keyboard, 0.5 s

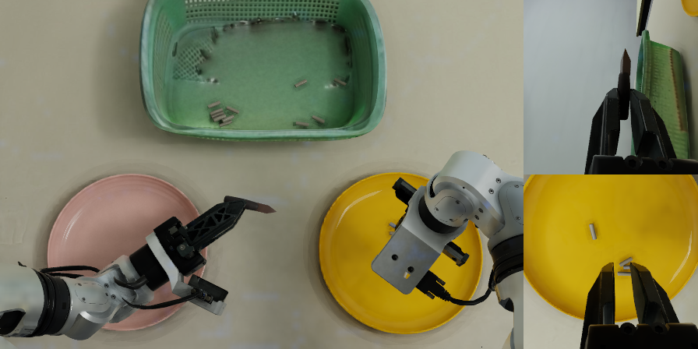R 170 857 186, -17 98 -10, -79 -7 60, 14. L -28 820 217, 82 -9 56, 4 99 10, 11. Camera 927, 0 95 30, 100 0 0

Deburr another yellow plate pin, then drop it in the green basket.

R> d6 f19 s11 k1 q7 l3 L> x11
